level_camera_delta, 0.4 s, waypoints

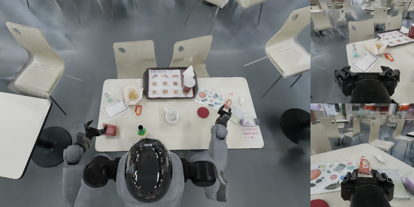R 553 1313 479, 47 47 75, 85 0 -53, 44. L -357 1189 323, 23 59 77, 96 1 -29, 102. Camera 1363, 1 93 36, 100 -1 0

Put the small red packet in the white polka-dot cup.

R500498500501500500494
